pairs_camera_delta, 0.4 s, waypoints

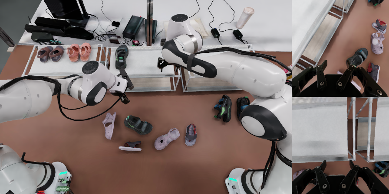R 140 -160 960, 0 46 89, 100 -2 1, 85. L -121 -3 935, 28 32 90, 47 78 -42, 72. Camera 1012, 0 -46 -89

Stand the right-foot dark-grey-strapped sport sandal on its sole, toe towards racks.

R: position x=+3 y=+6 z=-2 rotation rx=+0.1 ry=-0.2 rz=-0.7 grip=-1 | L: position x=+10 y=+89 z=-2 rotation rx=+0.9 ry=+15.0 rz=+33.5 grip=+10
